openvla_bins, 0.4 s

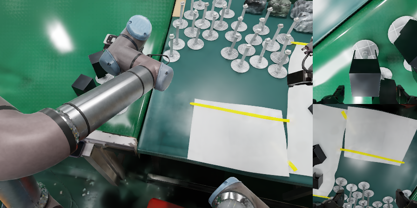R 401 -58 576, 6 6 100, -100 2 6, 87. L -140 -183 944, -29 16 94, -75 58 -33, 87. Camera 880, -4 -53 -85

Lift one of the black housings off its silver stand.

128 128 128 128 128 128 254 128 128 127 128 129 128 254
